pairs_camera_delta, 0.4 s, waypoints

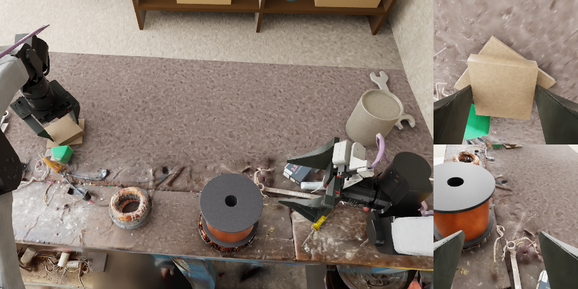R 145 71 646, -96 -23 18, 29 -84 45, 87. L -403 -44 842, -18 39 90, 67 -62 41, 71. Camera 715, 0 -55 -84

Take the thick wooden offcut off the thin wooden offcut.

R: position x=+0 y=+0 z=+0 rotation rx=-0.2 ry=+0.0 rz=+0.0 | L: position x=+2 y=-6 z=-3 rotation rx=+0.1 ry=+1.3 rz=+2.0 grip=-21
